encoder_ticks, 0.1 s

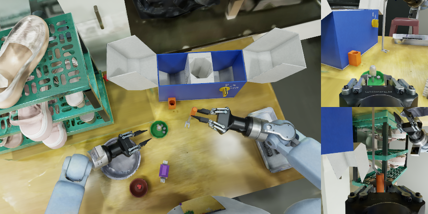R joints -79 35 14 107 -133 -25 40, 370 -100 263, 47 88 7, -88 47 0, 18. L joints 58 -45 2 -88 -24 -10 49, 374 71 70, 23 -90 -36, -97 -24 -1, 36. Camera 170 71 1178, 26 -7 -96, -26 -97 0
1150,2451,2211,3260,530,1762,2501,18,2706,1541,2071,1051,1771,1929,2602,36

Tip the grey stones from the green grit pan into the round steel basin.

1150,2451,2211,3260,530,1762,2501,0,2685,1525,2080,1075,1774,1923,2619,36
